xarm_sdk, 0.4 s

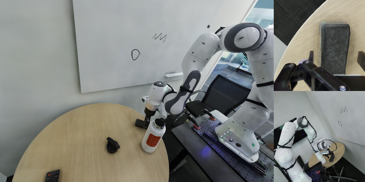R 355 -354 32, 1 1 -100, 66 75 1, 78. Camera 793 7 655, -52 -66 -55, -84 49 21
arm.set_servo_cartesian([354.5, -354.5, 32.0, 179.2, -0.3, 138.4])
arm.set_gripper_position(761)

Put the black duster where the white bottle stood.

arm.set_servo_cartesian([358.9, -357.8, 21.4, 180.0, -0.2, 137.8])
arm.set_gripper_position(762)
